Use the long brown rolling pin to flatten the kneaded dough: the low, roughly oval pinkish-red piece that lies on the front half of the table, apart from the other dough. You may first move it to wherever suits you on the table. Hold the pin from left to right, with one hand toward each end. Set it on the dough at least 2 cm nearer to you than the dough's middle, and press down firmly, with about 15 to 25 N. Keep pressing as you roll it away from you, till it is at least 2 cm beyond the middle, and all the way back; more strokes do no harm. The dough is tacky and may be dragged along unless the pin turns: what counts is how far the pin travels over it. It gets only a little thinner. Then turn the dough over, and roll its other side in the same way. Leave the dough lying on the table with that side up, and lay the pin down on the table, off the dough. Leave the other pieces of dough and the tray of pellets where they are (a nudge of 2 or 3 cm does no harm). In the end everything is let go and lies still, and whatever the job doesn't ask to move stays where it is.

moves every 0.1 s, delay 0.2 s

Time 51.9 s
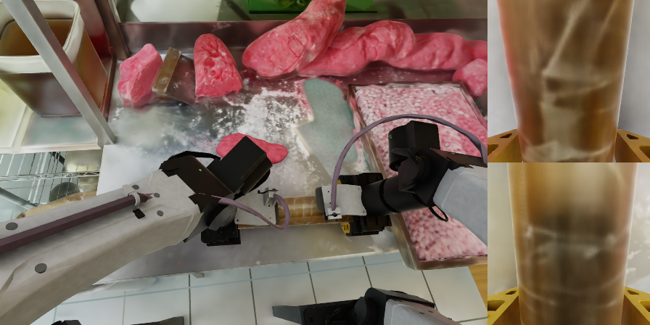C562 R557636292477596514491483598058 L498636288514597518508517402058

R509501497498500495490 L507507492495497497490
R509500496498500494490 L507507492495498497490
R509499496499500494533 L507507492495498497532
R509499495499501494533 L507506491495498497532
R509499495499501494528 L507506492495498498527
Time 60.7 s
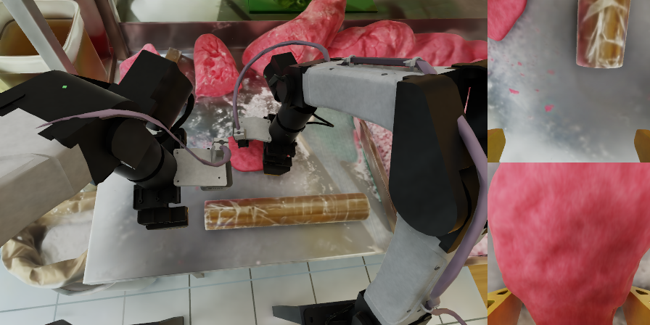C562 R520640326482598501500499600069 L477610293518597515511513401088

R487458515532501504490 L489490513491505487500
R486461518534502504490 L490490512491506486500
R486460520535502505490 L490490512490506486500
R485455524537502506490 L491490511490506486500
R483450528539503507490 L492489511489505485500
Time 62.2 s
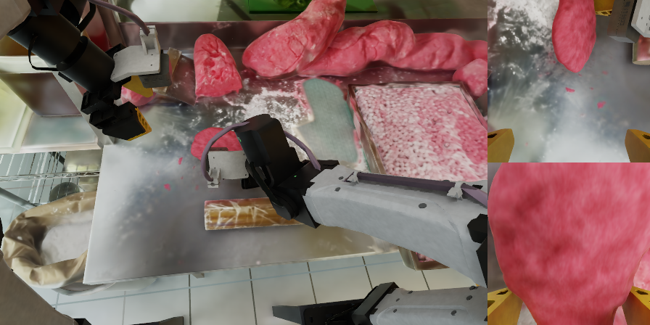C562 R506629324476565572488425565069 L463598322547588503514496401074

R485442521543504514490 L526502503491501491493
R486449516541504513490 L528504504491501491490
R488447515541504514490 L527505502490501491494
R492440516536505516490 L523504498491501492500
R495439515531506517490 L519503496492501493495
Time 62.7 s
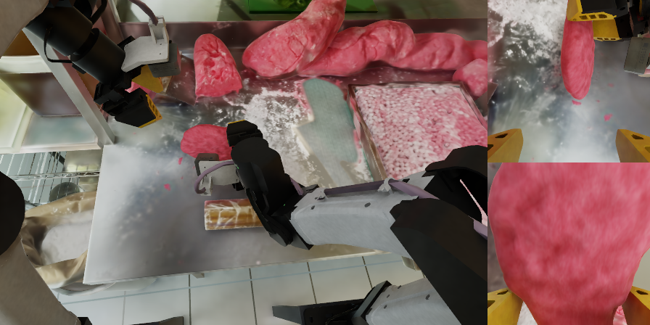C562 R501628326471544585487410541069 L468598327552586502513494401062

R498440514526506516490 L516503493492500494495
R499448512522506515490 L516503494492501494500
R500458509518505513490 L516505494492501494500
R501463507516505512490 L516506494492501495500
R501464506516505512490 L516506493492501495500
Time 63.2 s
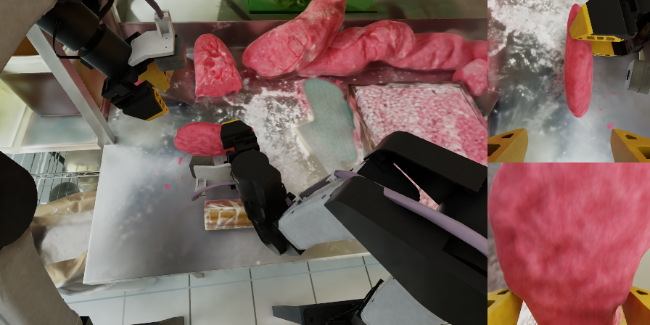C562 R498626328469529591488404526069 L470598329554584501512493401056

R501463506516505512490 L516505494492501495500
R502461507516505512490 L515505494493501495500
R503458508515506513490 L514505492492501495500
R503456508515506514490 L513505491492501495500
R503456508514506514490 L513505491492501496500
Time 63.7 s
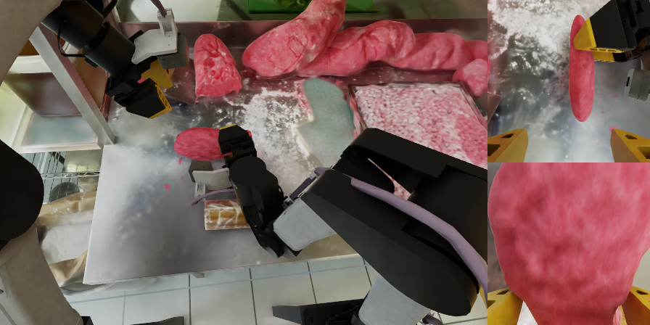C562 R497629328469528591485404525068 L471598330555584500512493401056

R502456508514505514490 L513506492493501496500
R503457508514505513490 L511505493494500496500
R502458507514505513490 L507503495496500497500
R501461506512504512490 L503502496497499498500
R499466505511502511490 L500503496
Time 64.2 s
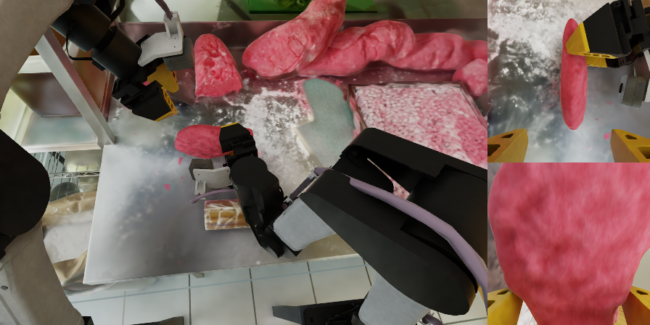C562 R498627328471525592487403522068 L474599329557582497511488401056

R498471503509501509490 L499504497
R497475502507500508490 L499503498
R497480501505499506490
R498488501503499504490
R498496500
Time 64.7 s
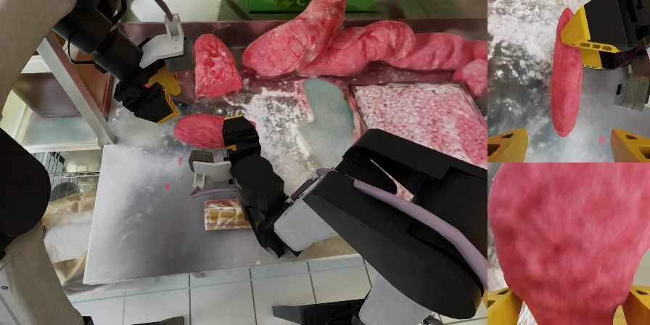C562 R498621330472516595495401515068 L474599328558581495511486402056

R499502500
R499505500
R499505499
R499504500
R499504500
R499504500
R499504500
R500504500
R500504500
R500504500
R500504500
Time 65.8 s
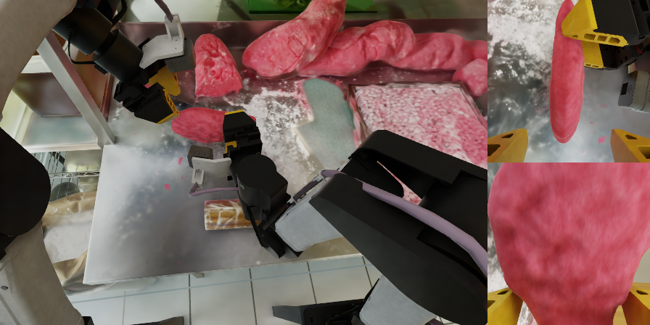C562 R498617330472512595498401512068 L474599328558581495511485402056

R500503500
R500502500
hold
hold
hold
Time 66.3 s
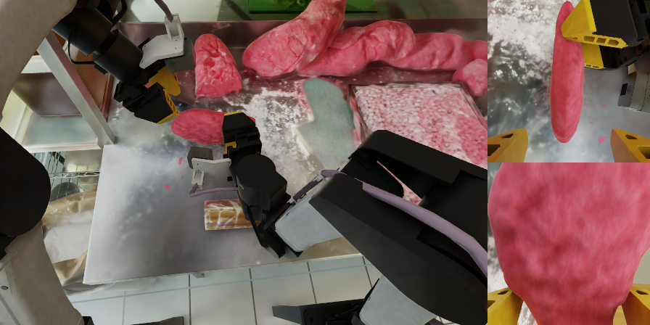C562 R498618330471513595497401513068 L474599328558581495511485402056

hold
L502503503502500501500
L505506506503499501500
L510512508504499500500
L515514509506500500500
L520516507506500500500
L522515506506500500500
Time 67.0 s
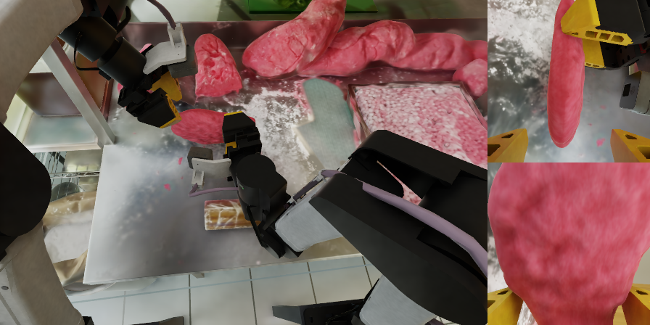C562 R498618330471513595497401513068 L475604327558581493512483402056

L520510505506501500500
L517505504507501500500
L511497506508500500500
L507493506507500500500
L504487508508500500460
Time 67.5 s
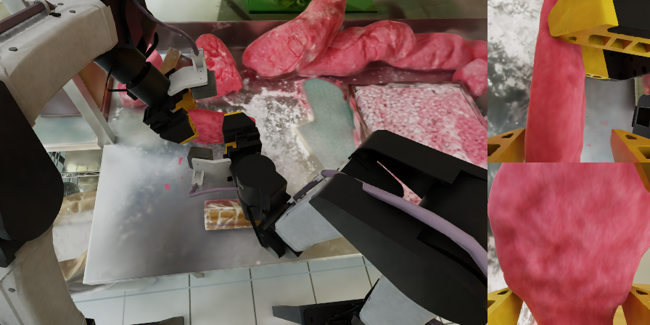C562 R498618330471513595497401513068 L482614325558581489511479403056

L503485508508500500460
L503485508508500500463
L503485505507501499476
L504485504507501499478
L504486504506501498479
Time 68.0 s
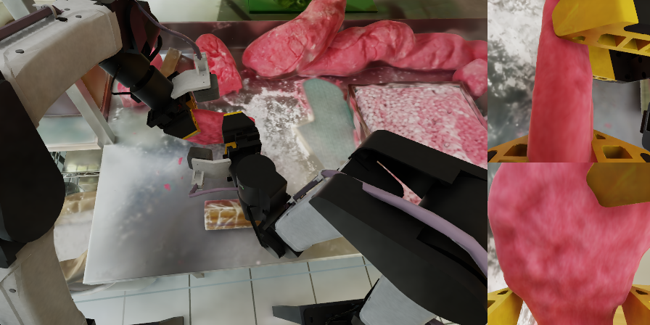C562 R498618330471513595498401513068 L482615326557582490512480403022

R501503500 L504488504505501498479
R502505500499501498527 L504491504504501497490
R502507500498501498527 L504493503503501497490
R502507500498501498523 L504493503503501497490
R501507500498501497500 L503494502502501497490
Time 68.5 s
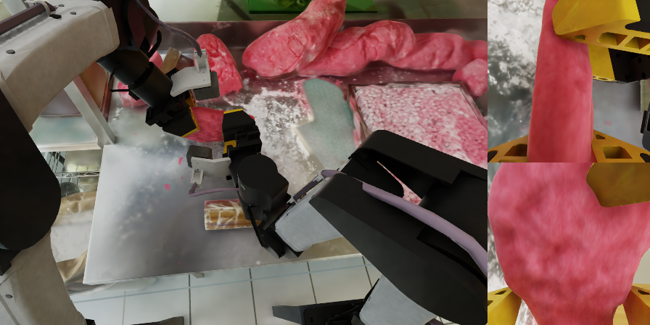C562 R497616330470511595500401511082 L482613326555583493513483402021

R501507500498500497500 L502496501501501497490
R501507500498500497500 L502497501
R506514498493498495500 L501498501
R511520495488495493500
R525519493483495492500 L500499503501500500490
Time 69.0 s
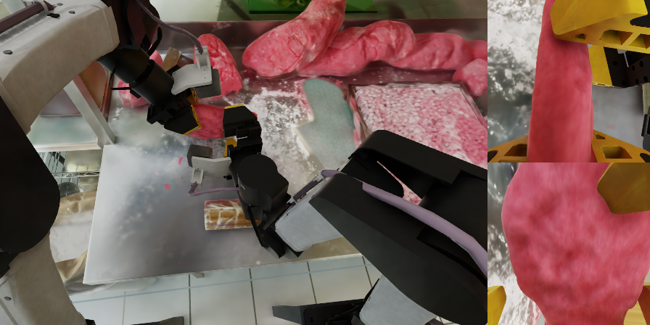C562 R498617330471511595500401511094 L483612327557582494511485402021

R539520491479495492500 L500499505502500500490
R537519488480495493500 L500499506
R534518483479495495500 L500501509507499500490
R532521477476496495500 L500503512511499501490
R529522476477496495500 L500505512511499501490
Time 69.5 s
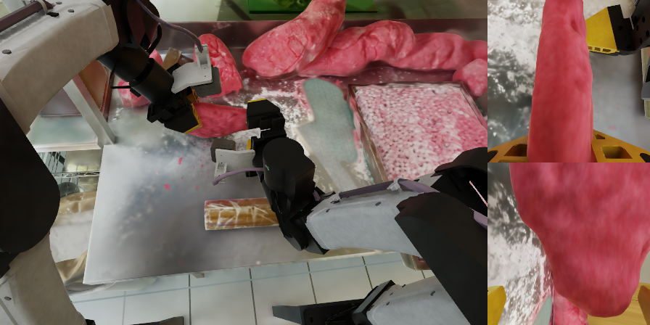C562 R510617331473525593495403525094 L484611328558582495511487401021

R530520470474497496500 L500508508515499502490
R529522463470497496500 L500513507518498503490
R529517458468496497500 L500516504522498504490
R526510459468496498500 L500515509525498505490
R523507460468496499500 L499513514528497505490
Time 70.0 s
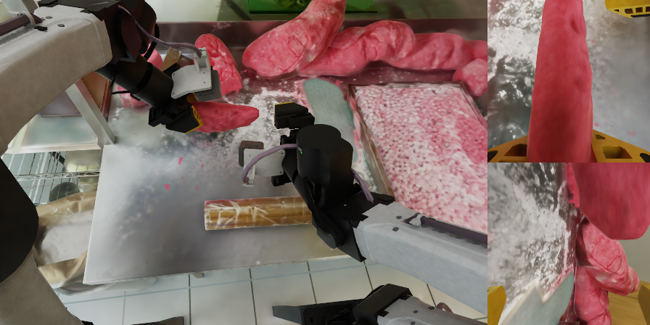C562 R523617325475546585493412546094 L484612328559580508510503401021

R523509458467496499500 L498512518529496505490
R524510455466495498500 L498511519530495505490
R524509454466495499500 L498509520531494505490
R523506454467494499500 L499507521532494505490
R522503453468493499500 L498504523533494504490
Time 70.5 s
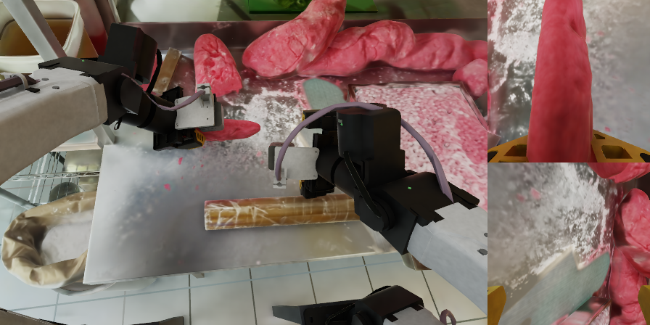C562 R535614316479571567494430571094 L485617325557577527508528404021

R521503452468493499500 L498500525535493504490
R521504452468493499500 L497497525536493503490
R521506452467493500500 L497494525538493503490
R521504453467494500500 L497490525539493503490
R518503460472494501500 L497489525538493502490
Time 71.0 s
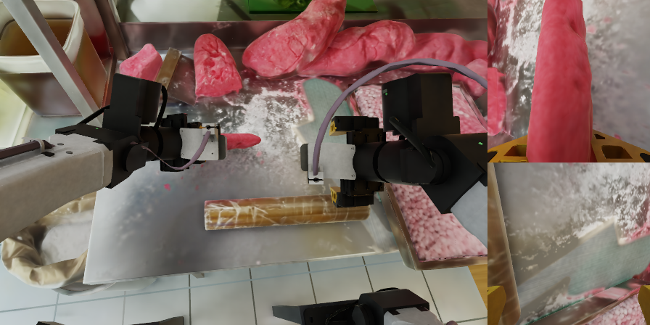C562 R548612306483589543495456589094 L486624323555569547506553415021

R514503466476495502500 L497488524537493502490
R507508471482495504500 L496491523534493501490
R501511474487496504500 L495499521531492501490
R496513475490496505500 L493512516522492502490
R493515474491496505500 L491520511516492503490
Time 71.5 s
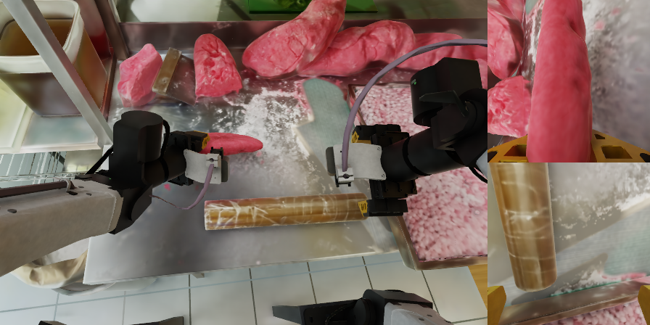C562 R557612300486597522496477597094 L487628323556553564503575434021

R493515474491496505500 L490509512514491502490
R492511477492496505500 L491498514513491501490
R492506482494496505500 L491491514512491500525
R492505482494496505500 L491493513510491500525
R492505482494496505500 L491495512509491500521
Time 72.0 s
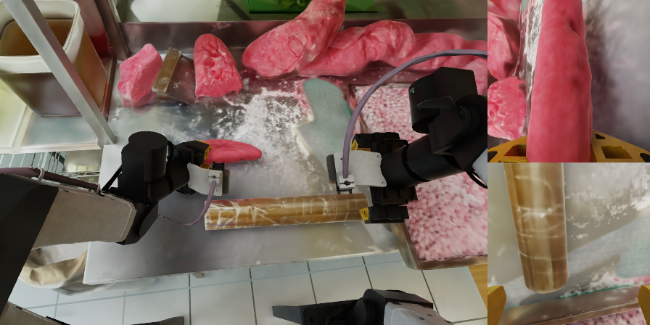C562 R558615297486597518495481598094 L488634323555549567501580440023

R492505482494497505500 L490501509506491501500
R493505483495497505500 L490502508505492501500
R495503487496498504500 L490502507504492501500
R497501492497499502500 L491501506503493501500
R498500496 L491501501500495500500
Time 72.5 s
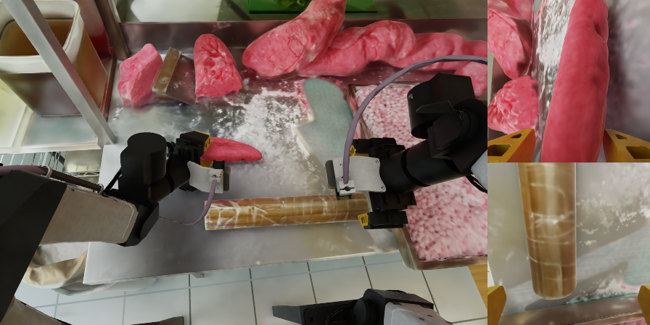C562 R557616295483597515493484598094 L488633324554544572503584446045

L491501495498497500500
L488502486496498500500
L486503477493500500500
L483505468487500501500
L480511461479500501500
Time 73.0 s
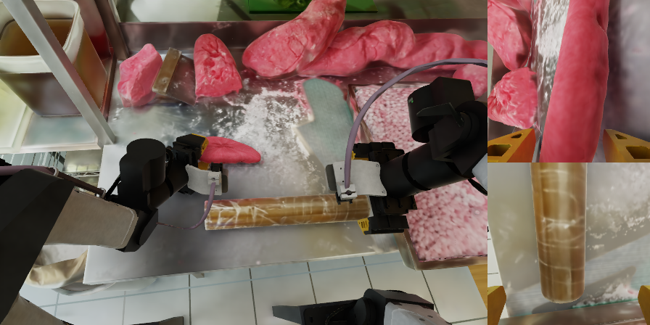C562 R556616293481597513493486599094 L485634323551544574504584447045

L486513467480501501500
L488507465474502500500
L488500462469502499500
L487484468469500499500
L489472477472498499500
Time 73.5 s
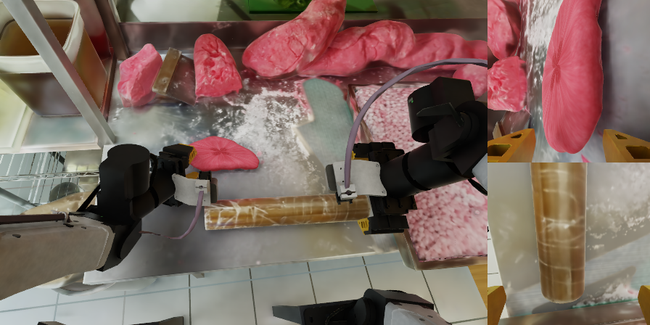C562 R556616293481597513493486599094 L479632315548554569505577437045

L492484477474498500500
L496497470471496503508
L499503464469494506508
L504501462469493509512
L509496460471493510508
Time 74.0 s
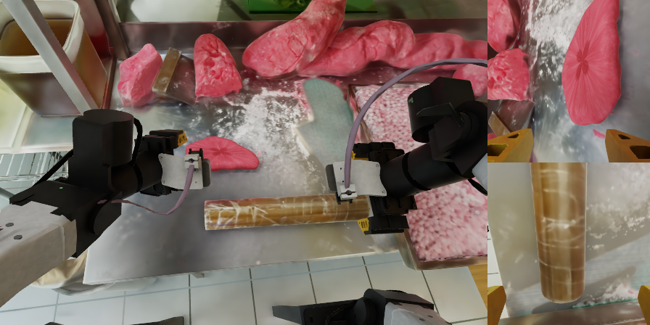C562 R556616293481597513493486599094 L477620313545565561508565424051

L509499456470493512512
L506502454469492513508
L504504454468492515513
L503507453467491516509
L503507454468492516513
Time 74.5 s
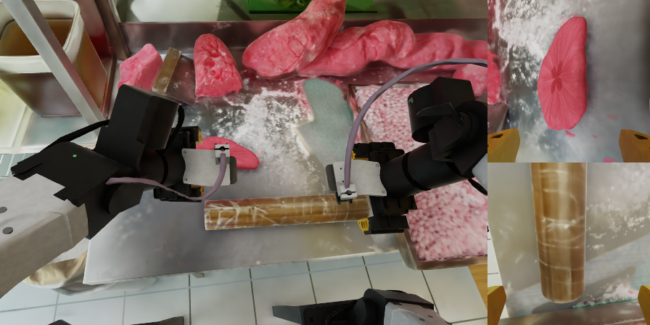C562 R556616293481597513493486599094 L486614306536581546508547412070

L503505455469492516508
L495505463475493513500
L495505466480494511505
L494506468483496510505
L499505471485498508500
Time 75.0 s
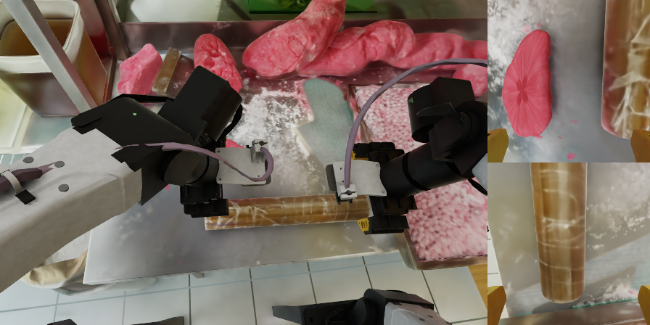C562 R556616293481597513493486599094 L494614299524593528510526404085

L499503475487498507500
L495503476488499507500
L494504476489500507500
L494505476490501507500
L494505476490501507500
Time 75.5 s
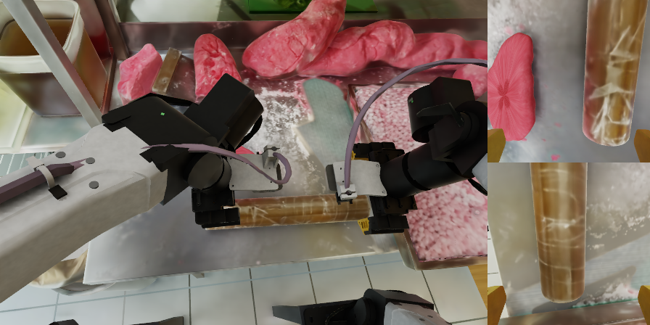C562 R556616293481597512493486599094 L497615295521595522511520403088

L493506476490501507500
L491505478490501506500
L489505480490501506500
L488504481491500506500
L488504481491500506500
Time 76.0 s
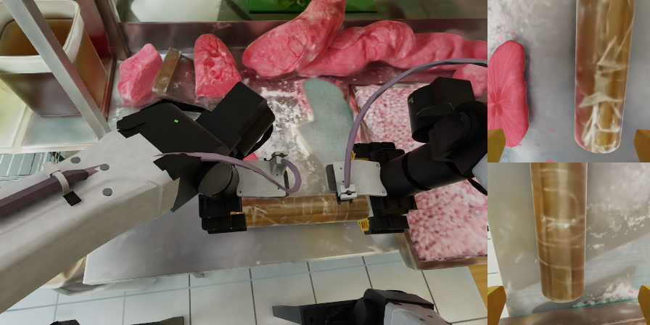C562 R556616293482597512493486599094 L500616293521595521510520402088

L488504481491501506500
L487504482491501507500
L487504482491501506500
L489503484492501506500
L491502487493501505500
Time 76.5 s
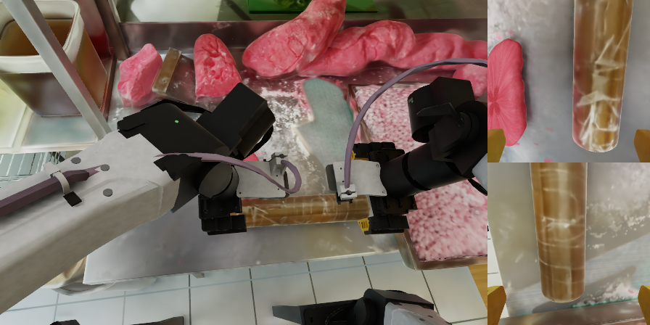C562 R556616293482597512493486599094 L499616293520596520510518402088

L493501489494501503500
L495502492496501502500
L497501494497501501500
L499501497
hold
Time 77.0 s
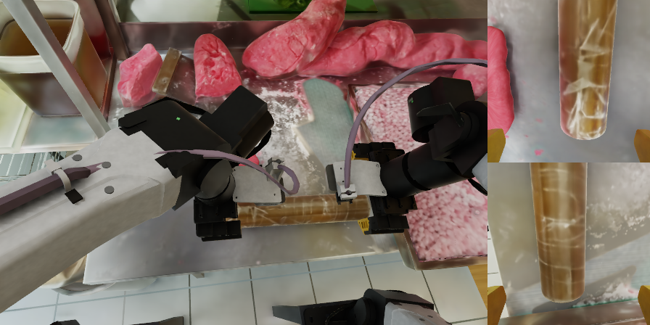C562 R556616293482597512493486599094 L497617290516598515510514401088

hold
hold
hold
R501505505503500500500 L504504504502500499500
R501510510505499500500 L507509507504500497500
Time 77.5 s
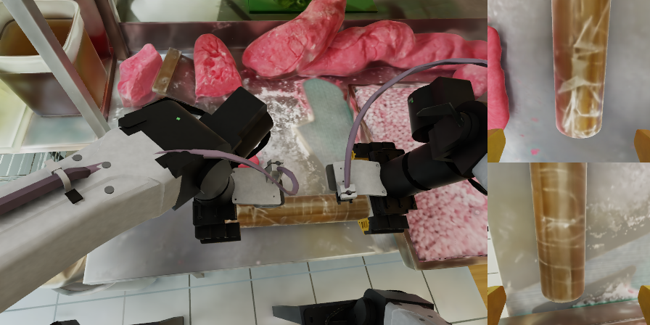C562 R556616293482597513493486599094 L497617289516598513509512401088

R502523510505499500500 L507522507504499497500
R502536505503499500500 L508534507504499497500
R501546499 L506545504
R501548498499499500500 L505547504502500499500
R501543497 L504541503
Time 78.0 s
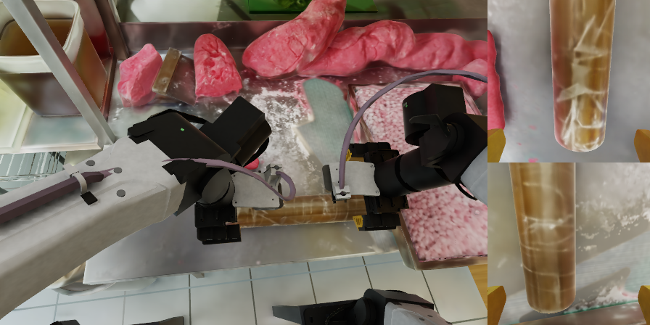C562 R557622296482597517493481598094 L497623289516598514509512401088

R501537496499499500500 L503535503502499498500
R501528495499499500500 L503526502502499498500
R501522494498499500500 L503520502
R501515494 L502513501
R500511493 L502509501
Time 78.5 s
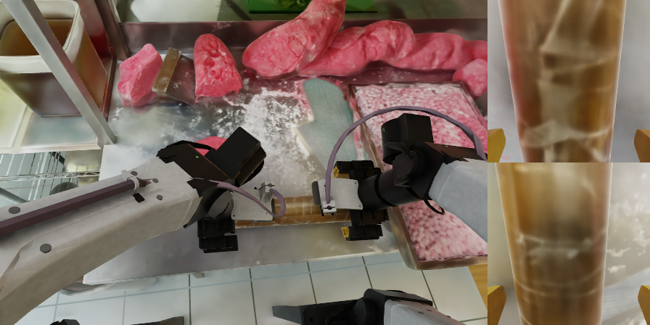C562 R556635295482597515493484598094 L497636288514598512509511401088

R500508492498499500460 L502506501502499499460
R500508491497499500460 L502506500501499499460
R500509490497499500460 L501506500501499500460
R500508491497499501460 L501506500501500500460
R500508491497499501460 L501506499501500500460
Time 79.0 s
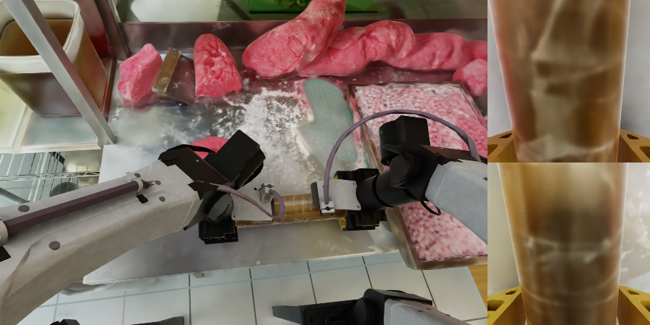C562 R557637295482597515493483598058 L497638288515598513509511401058

R500508491497499501460 L501506500501500500460
R498503491497500501490 L497502500502500501490
R496498490497501501490 L494497501502501502490
R492488495500501502490 L489487505505501503490
R489477500503502502490 L484476509508501503490
R483465511509502502490 L480464518514501503490
R478454524516502503490 L478452526519502502490
R473451537522501503490 L475448536525502501490
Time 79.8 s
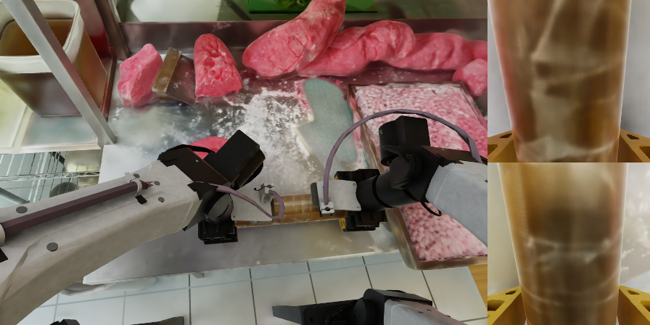C562 R556636294483597516494483598058 L496637289515598513509512401058

R471452544526502503490 L475450541528502500490
R469460545527502504490 L473457543530502500490
R468464548529502503490 L473461546532503500490
R477469542526502503490 L482466540528503499490
R475469543527502504490 L481464542529504500490
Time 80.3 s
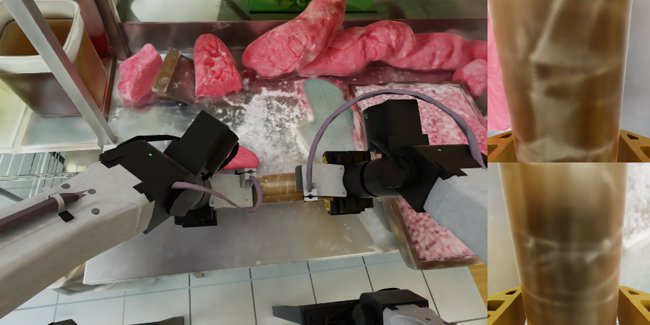C562 R546625303482592534493464593058 L486627297513594532509531406058

R472470543529502505490 L479463544531504501490
R477472537525502505490 L483465537527505501490
R473469541528501506490 L481461540530505502490
R470465545531501506490 L478458544533504502490
R474468540527501506490 L481461537529504502490
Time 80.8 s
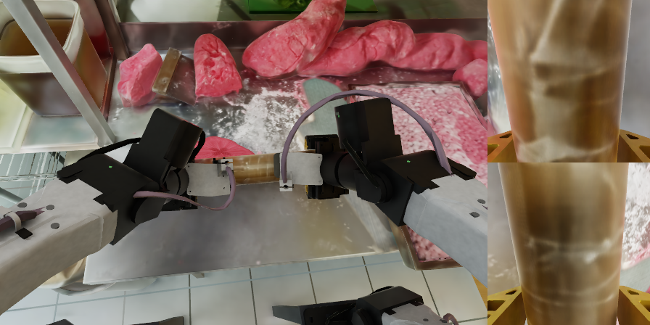C562 R537622312481583552493446584058 L478625306512585550510550414058

R471466542529500506490 L479458539531504502490
R468463545531500506490 L477454543534504502490
R464465545533499507490 L471455543536502503490
R464466543533499507490 L471455541537502503490
R472471534531500507490 L477459534535501503490
